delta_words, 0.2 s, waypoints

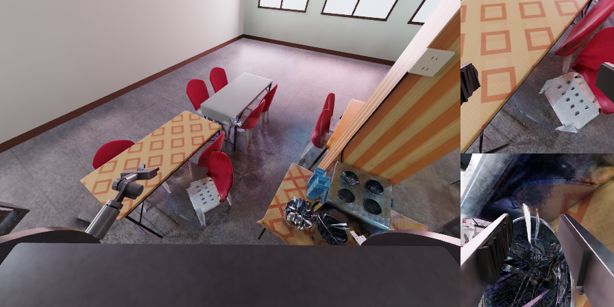R 705 990 209, 15 55 82, 47 69 -55, 36. L -532 863 584, 0 67 74, 100 -3 2, 96. Base. Camera 1200, 0 77 64, 100 0 0

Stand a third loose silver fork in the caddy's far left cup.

R down 7 away 7 ccw 1 close 10 L right 0
